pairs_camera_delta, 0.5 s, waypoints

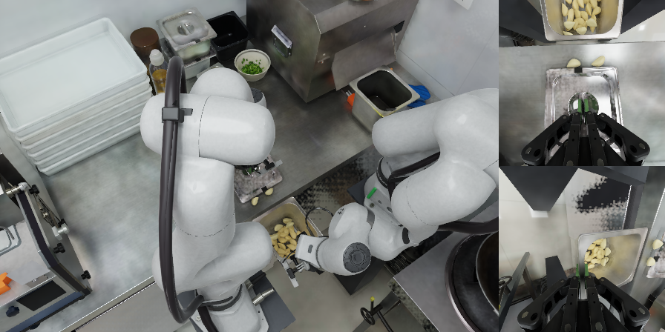R 160 261 1331, -25 15 96, -49 -87 1, 12. L 3 7 1391, 1 54 84, -83 48 -30, 8. Camera 1233, 0 -53 -85

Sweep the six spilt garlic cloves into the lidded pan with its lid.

R: position x=-8 y=-3 z=+3 rotation rx=-0.1 ry=+0.0 rz=+0.1 grip=-11 | L: position x=+22 y=+26 z=-16 rotation rx=+0.1 ry=+0.0 rz=+0.0 grip=-8
